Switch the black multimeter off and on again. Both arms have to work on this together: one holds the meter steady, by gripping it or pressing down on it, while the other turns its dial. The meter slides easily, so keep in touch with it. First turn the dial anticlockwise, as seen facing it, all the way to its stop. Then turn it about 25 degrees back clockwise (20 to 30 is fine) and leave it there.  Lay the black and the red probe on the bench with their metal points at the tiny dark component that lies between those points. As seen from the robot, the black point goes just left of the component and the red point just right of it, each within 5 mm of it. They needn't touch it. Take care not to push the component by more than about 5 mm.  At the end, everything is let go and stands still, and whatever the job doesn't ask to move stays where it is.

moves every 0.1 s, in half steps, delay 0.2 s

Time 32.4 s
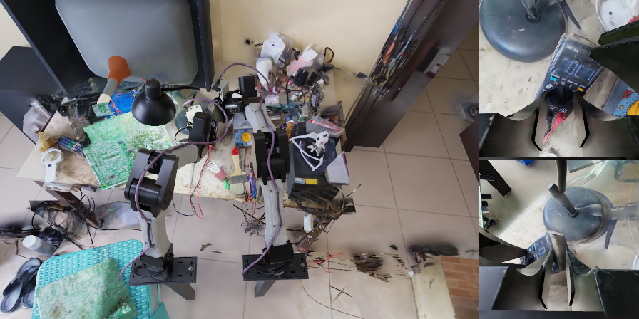C558 R472710433414541530538515591018 L467721420494555583592471526035

L500504498497460464500
L502504498497460464500
L502504498497460464500
L502504498497462464500
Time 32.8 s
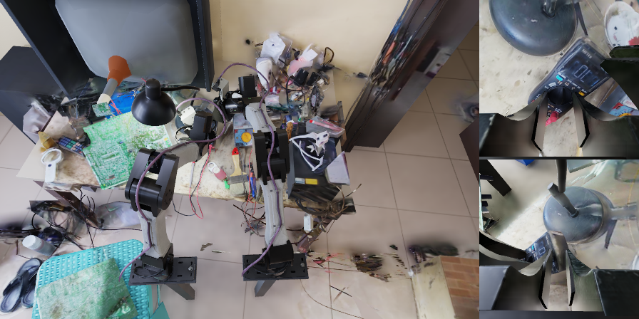C558 R472710433414541530538515591018 L467721420488558581580457543035

L502504498497462464500
L502504498497462464500
L504502497497460464500
L504502497499460464500
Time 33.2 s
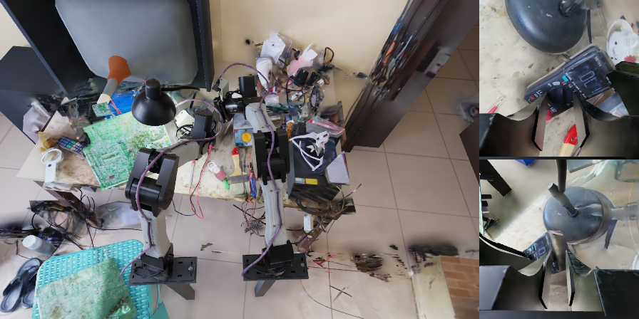C558 R472710433414541530538515591018 L466722419483561577563446557035

L504502497499460464500
L504502499499462464500
L504502499499462464500
L504502499499462464500
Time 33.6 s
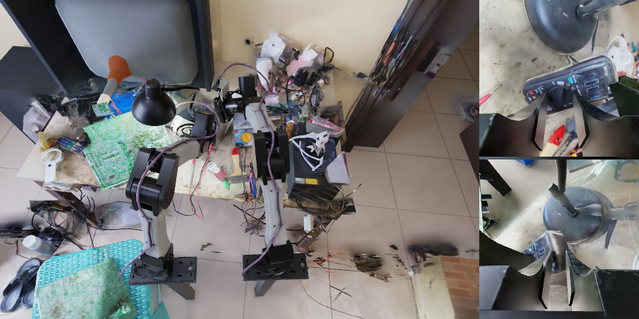C558 R472710433414541530538515591018 L466722419479566573541438567035

L506502499499462464500
L508502499497462464500
L510502498497462462500
L512502498496462460500
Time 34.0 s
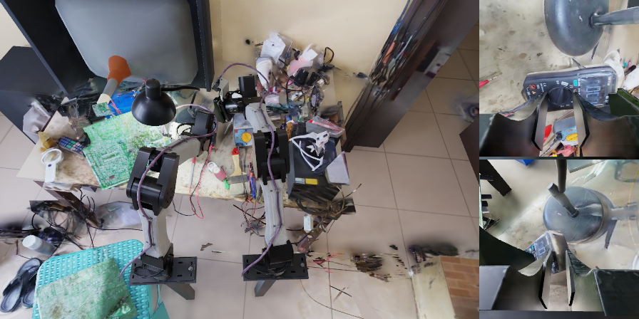C558 R472710433414541530538515591018 L466723418478570568518435573035

L514502499498462460500
L518502499498464458500
L512500500500474469500
L507498503501482484500
